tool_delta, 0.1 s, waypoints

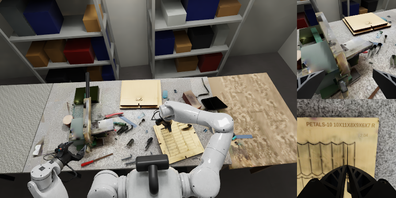R 103 1149 514, 0 100 -1, -29 1 96, 2. L -436 972 325, 24 59 77, 95 4 -32, 90. Camera 1204, -2 83 55, 100 3 0

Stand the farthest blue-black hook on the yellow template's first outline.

R505493505500500500498
